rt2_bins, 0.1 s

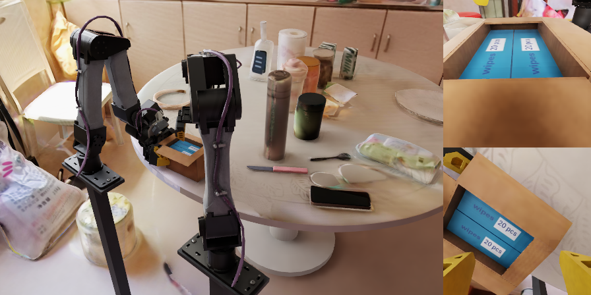R 223 24 117, 5 17 -98, 66 -75 -9, 76. L 199 104 33, 10 -97 -20, -100 -10 0, 72. Camera -427 -637 730, 61 54 -57, 66 -75 0

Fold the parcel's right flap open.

0 129 126 126 121 132 119 47 128 128 128 128 128 128 101
